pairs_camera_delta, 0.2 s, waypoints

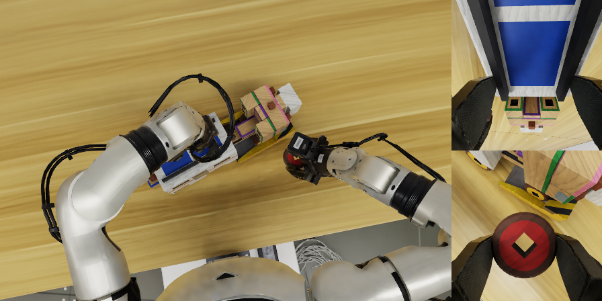R 143 12 767, -40 -8 91, 49 -86 14, 51. L -32 -25 742, 21 8 97, -48 -86 17, 64. Camera 894, 0 -20 -98

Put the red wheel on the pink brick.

R: position x=-16 y=-39 z=-41 rotation rx=+0.0 ry=-0.5 rz=-6.4 grip=-40 | L: position x=+0 y=+0 z=+0 rotation rx=+0.0 ry=+0.0 rz=+0.0 grip=-41
